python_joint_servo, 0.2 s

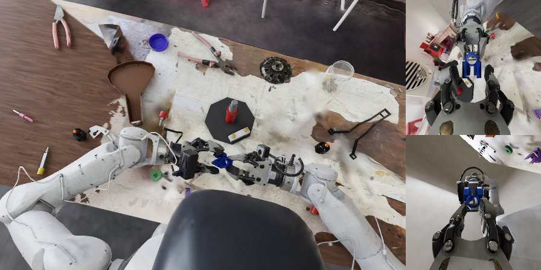R joints -51 -30 45 -120 113 38 17, 322 -15 175, 5 100 -7, -83 0 -56, 28. L joints 57 -33 -50 -122 71 -37 11, 328 19 166, 10 -98 -15, -83 0 -56, 56. Camera 159 27 868, 31 7 -95, 22 -98 0
right.servo_j([-0.888, -0.531, 0.786, -2.086, 1.966, 0.656, 0.301])
right.gripper.move(0.028)
left.servo_j([0.989, -0.582, -0.877, -2.122, 1.234, -0.644, 0.199])
left.gripper.move(0.056)

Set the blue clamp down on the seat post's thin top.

right.gripper.move(0.000)
left.servo_j([0.962, -0.573, -0.843, -2.118, 1.239, -0.623, 0.212])
left.gripper.move(0.014)
